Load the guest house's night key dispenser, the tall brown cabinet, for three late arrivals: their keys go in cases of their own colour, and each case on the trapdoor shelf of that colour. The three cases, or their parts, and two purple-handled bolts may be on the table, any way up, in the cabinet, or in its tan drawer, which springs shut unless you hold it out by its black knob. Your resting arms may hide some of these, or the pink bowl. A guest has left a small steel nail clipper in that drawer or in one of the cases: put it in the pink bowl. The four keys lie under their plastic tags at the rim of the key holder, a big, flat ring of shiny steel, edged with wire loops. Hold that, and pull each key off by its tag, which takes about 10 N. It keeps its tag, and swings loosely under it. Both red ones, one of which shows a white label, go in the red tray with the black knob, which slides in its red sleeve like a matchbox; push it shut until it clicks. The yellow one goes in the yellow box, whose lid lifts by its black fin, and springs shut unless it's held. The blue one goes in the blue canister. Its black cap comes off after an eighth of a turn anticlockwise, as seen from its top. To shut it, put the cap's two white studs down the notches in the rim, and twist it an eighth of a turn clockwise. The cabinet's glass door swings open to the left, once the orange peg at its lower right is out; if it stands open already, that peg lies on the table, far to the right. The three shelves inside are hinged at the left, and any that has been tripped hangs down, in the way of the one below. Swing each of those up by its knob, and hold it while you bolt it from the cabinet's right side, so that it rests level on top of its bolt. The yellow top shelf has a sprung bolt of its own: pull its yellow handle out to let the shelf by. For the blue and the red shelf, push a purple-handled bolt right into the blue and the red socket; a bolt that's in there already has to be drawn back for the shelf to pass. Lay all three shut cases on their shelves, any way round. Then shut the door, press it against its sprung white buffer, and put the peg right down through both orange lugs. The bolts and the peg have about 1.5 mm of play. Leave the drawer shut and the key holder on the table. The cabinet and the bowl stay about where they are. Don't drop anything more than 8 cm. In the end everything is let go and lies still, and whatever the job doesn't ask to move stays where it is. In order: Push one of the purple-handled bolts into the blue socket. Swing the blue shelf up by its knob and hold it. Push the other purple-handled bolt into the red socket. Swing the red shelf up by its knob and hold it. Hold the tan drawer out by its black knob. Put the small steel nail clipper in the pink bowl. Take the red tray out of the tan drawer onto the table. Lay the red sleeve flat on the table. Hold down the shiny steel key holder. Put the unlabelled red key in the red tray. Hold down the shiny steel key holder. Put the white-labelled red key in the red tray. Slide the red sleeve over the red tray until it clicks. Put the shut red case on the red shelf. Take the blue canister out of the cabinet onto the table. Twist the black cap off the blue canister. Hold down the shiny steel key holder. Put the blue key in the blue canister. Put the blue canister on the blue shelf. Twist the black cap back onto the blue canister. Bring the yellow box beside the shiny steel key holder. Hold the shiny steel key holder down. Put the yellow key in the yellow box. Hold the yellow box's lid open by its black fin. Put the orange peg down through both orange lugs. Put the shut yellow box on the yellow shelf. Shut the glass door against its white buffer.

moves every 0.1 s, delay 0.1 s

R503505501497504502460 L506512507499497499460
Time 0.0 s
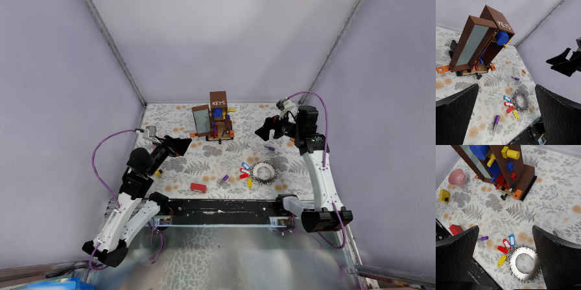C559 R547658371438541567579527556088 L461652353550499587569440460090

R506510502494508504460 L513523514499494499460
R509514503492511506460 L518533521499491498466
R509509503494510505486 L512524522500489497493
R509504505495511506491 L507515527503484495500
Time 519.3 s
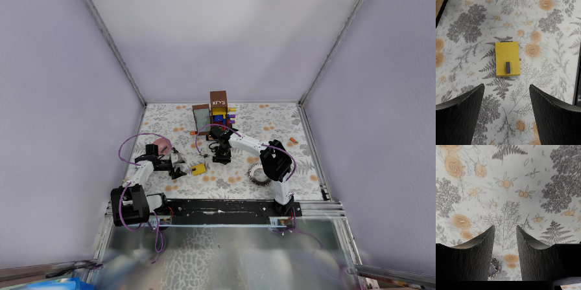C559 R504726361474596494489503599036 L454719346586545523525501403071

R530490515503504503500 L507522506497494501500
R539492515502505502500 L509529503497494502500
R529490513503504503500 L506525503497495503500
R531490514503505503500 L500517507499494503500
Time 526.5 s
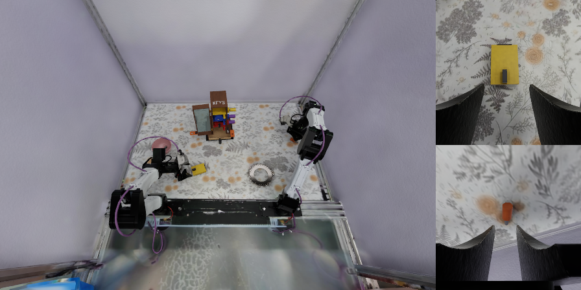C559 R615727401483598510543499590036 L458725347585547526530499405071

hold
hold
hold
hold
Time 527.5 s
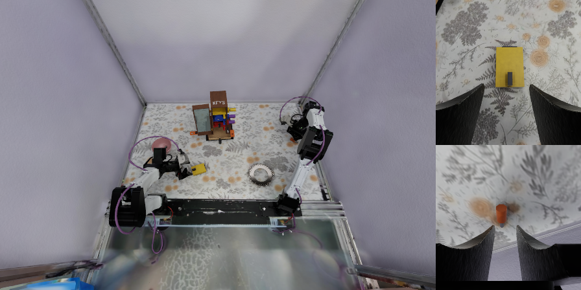C559 R616729403484598512545497589036 L458726349584546528531501405071

R492518498 L505519497498499500500
R492517499498501501500 L505519496
R491517498498501501500 L505519496
R491516497 L504516497
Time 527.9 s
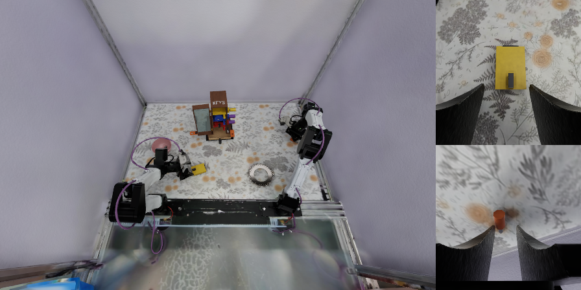C559 R616733404484598512547497588036 L459729350584545528532500405071

R491513497 L503513497
R492511496 L502511495
R492509495 L502511493
R492508494 L502512492
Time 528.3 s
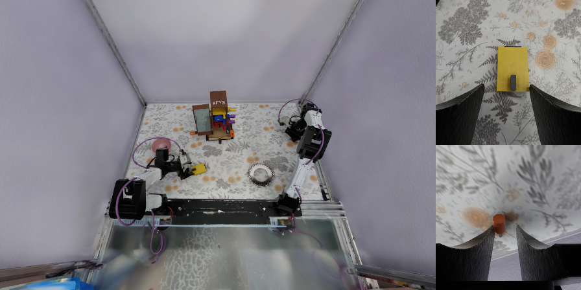C559 R615734404484598513548496588036 L460730351584545529532500405071

R492508494 L501512492
R492508494 L501512492
R492508494 L501511492
R492508494 L502511491
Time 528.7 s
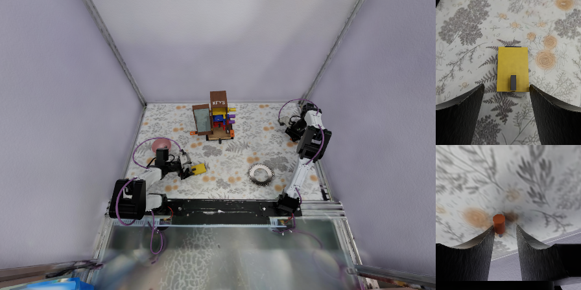C559 R615734404484598513548496588036 L460730351584545529532501405071

R492508494 L502511491
R493507495 L501511492
R495504497 L501511492
R498501499 L501511491
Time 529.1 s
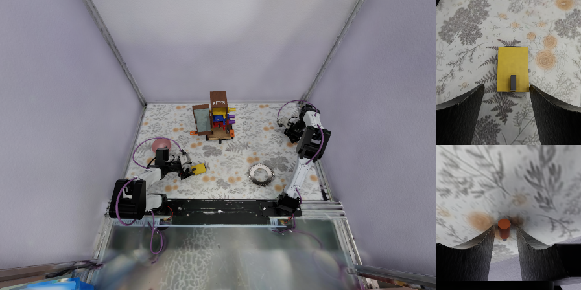C559 R614736403483598510547499588036 L460730351584545529532501405071

L501511491
L501511491
L501511491
L502511491
L502511491
L501510493
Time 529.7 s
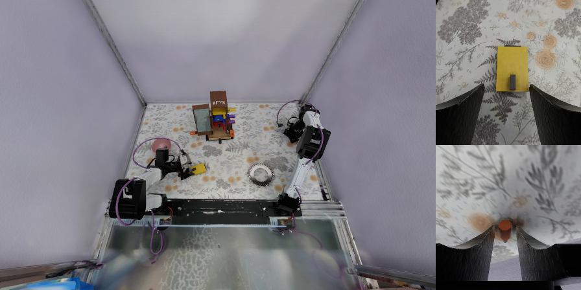C559 R613736403483598510547499588036 L460730351584545529532500405071

L501507495
L501507495
L501507495
L501507495
L501507495
L501507495
L501507495
L501507495
L501507494
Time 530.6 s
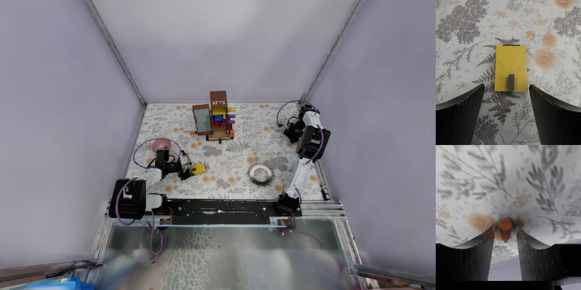C559 R613736403483598510547499588036 L460731350584545529532500405071

L500507495
L500504497
L500502499
L500502499
